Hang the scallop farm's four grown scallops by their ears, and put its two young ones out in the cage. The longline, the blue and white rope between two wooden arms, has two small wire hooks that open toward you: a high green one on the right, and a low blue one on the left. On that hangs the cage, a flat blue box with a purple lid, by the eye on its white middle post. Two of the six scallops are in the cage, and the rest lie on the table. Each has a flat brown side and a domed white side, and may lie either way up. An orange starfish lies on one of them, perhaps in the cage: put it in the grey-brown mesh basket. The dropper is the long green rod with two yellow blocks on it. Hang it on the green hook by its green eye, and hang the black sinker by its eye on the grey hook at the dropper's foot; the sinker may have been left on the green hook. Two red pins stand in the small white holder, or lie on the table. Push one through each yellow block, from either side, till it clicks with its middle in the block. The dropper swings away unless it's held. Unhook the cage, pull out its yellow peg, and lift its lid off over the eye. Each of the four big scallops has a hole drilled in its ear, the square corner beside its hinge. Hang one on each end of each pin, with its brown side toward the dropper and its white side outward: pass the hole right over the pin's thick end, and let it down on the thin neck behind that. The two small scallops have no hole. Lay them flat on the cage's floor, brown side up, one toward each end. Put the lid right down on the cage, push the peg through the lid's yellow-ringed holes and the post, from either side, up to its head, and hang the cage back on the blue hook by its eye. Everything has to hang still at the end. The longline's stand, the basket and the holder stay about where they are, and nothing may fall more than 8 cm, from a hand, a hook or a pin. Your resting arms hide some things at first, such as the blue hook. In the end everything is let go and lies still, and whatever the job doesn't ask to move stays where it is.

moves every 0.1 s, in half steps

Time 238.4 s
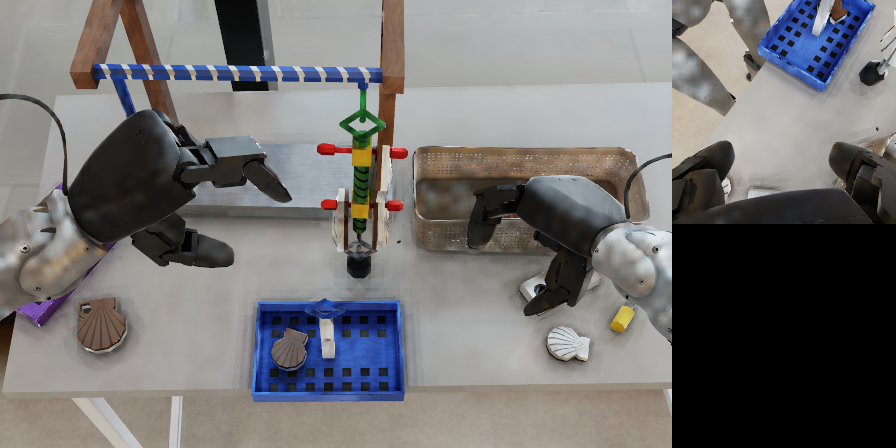C557 R535657340449582473447495585069e566616285 L482619330571569511564429530060e426602282

R529512485527478477500 L500500500500500500505
R525512485527476477500 L500500500500500500505
R525512485527474477500 L500500500500500500505
R527514485529476477500 L500500500500500500505
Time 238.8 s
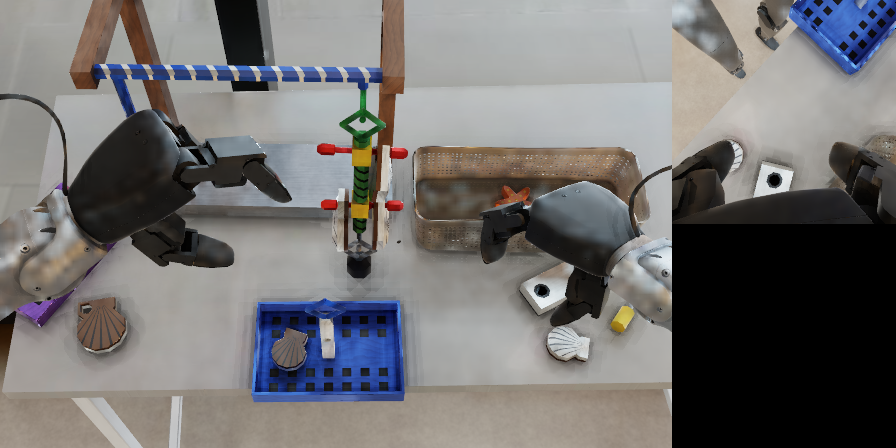C557 R541659337468593483433491573069e568614282 L482619330571569511564429530060e426602282

R529514485529476477500 L500500500500500500505
R529514485527476477500 L500500500500500500505
R527512485527476477500 L500500500500500500505
R529512485527476477500 L500500500500500500505
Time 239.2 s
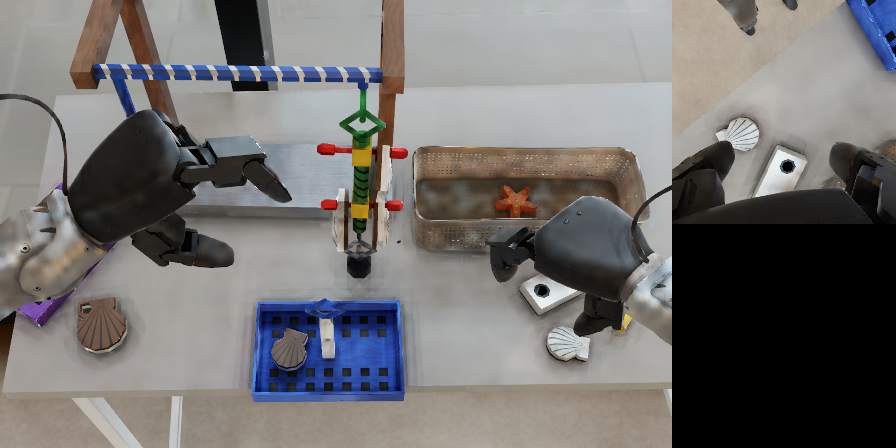C557 R545662334484599495420490560070e570613280 L482619330571569511564429530060e426602282

R527514485527476477500e513506479 L500500500500500500505
R527514485529476477500e513506479 L500500500500500500505
R527508489527478479500 L500500500500500500505
R526500497527482481500 L500500500500500500505
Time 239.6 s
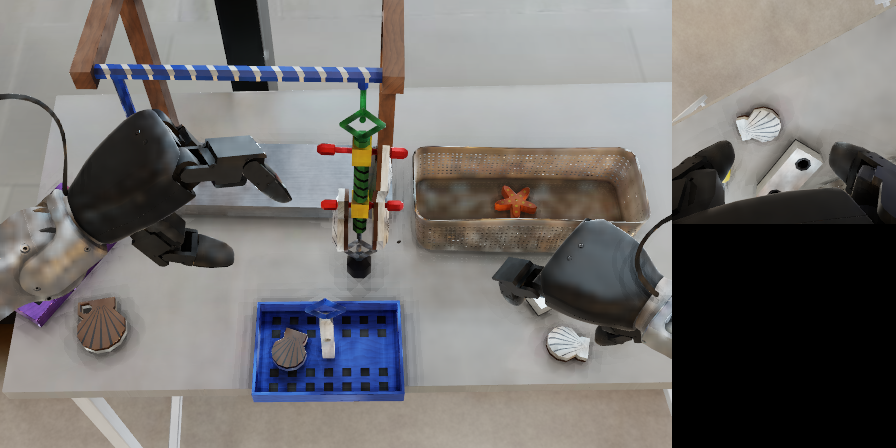C557 R549664331497600508411494545070e573614277 L482619330571569511564429530060e426602282

R522506495521486483500 L500500500500500500505
R516506495511494489500 L500500500500500500505
R514504495512494491500 L500500500500500500505
R516504495513492489500 L500500500500500500505
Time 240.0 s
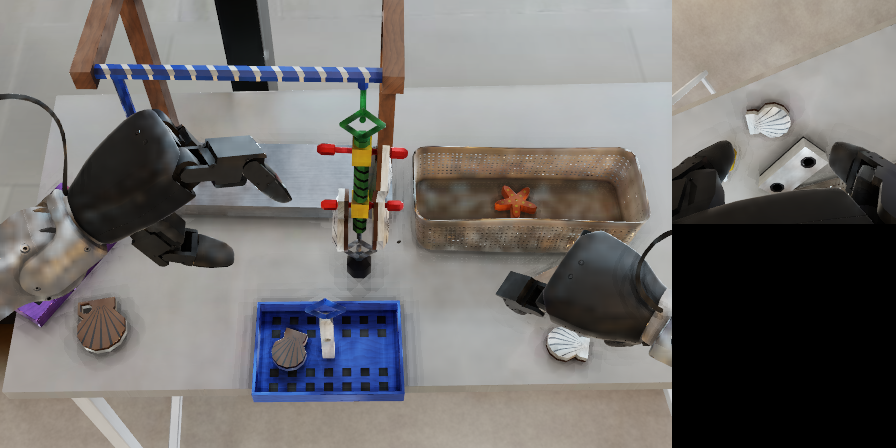C557 R550664330503599516408496538070e573613276 L482619330571569511564429530060e426602282

R520506493515490487500 L500500500500500500505
R520506495513490489500 L500500500500500500505
R514504497510496494500 L500500500500500500505
R512502499 L500500500500500500505
